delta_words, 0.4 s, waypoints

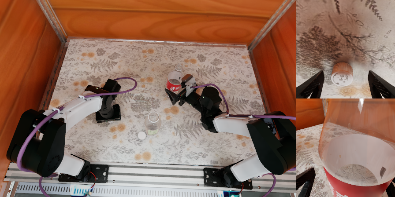R 131 649 379, -66 18 73, 74 0 67, 91. L -162 758 250, -1 100 0, 99 1 14, 59. Camera 779, 2 90 43, 100 -2 0

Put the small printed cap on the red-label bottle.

R right 1 up 6 away 12 cw 2 tipleft 1 L left 4 down 6 near 5 tipnear 1 ccw 1 close 1
